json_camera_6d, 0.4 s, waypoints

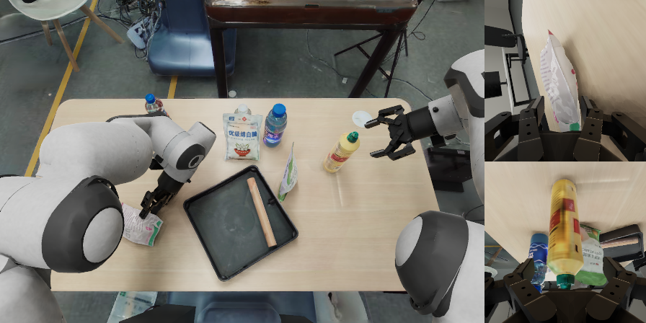R 366 -61 769, -70 28 65, -1 92 -39, 85. L -294 161 857, -58 79 20, 33 1 94, 46. Camera 895, -1 -39 -92
{"right": {"position": [0.366, -0.061, 0.769], "rotation": [0.710, 0.281, 0.646, -0.005, 0.919, -0.393], "gripper": 0.085}, "left": {"position": [-0.294, 0.161, 0.857], "rotation": [-0.740, -0.616, 0.269, 0.334, 0.010, 0.942], "gripper": 0.046}}

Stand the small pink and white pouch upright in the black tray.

{"right": {"position": [0.366, -0.062, 0.769], "rotation": [0.709, 0.280, 0.647, -0.005, 0.920, -0.393], "gripper": 0.085}, "left": {"position": [-0.307, 0.173, 0.856], "rotation": [-0.734, -0.623, 0.271, 0.351, -0.006, 0.936], "gripper": 0.046}}
